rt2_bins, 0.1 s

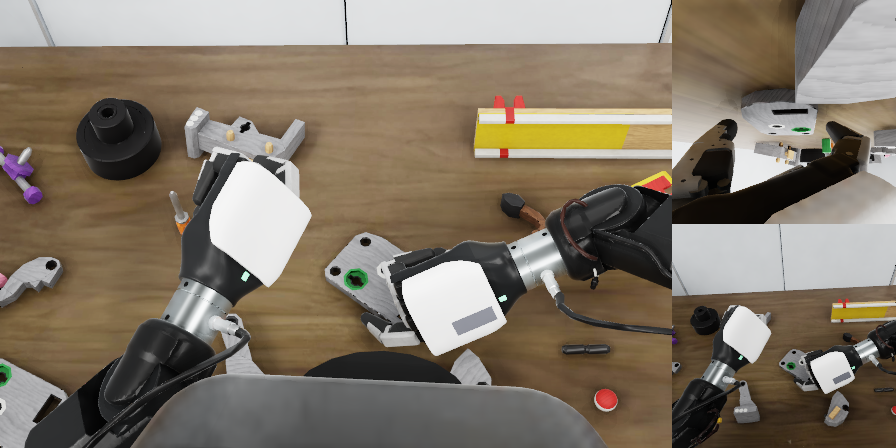R 425 -27 27, 54 48 -69, -68 73 -2, 90, tips -5 83 187, -4 191 181, -14 122 115, -33 124 111, -52 127 109. L 467 133 165, 80 30 -52, 53 -76 37, 58, tips 9 101 184, 8 179 179, 17 123 114, 36 124 110, 55 127 108. Camera -5 -6 864, 52 5 -85, 0 -100 -6

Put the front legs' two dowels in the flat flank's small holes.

0 128 128 128 128 128 128 21 128 128 128 128 128 128 128 128 128 128 128 128 128 128 128 135 128 124 127 136 132 81 128 128 128 128 128 128 128 128 128 128 128 128 128 128 128
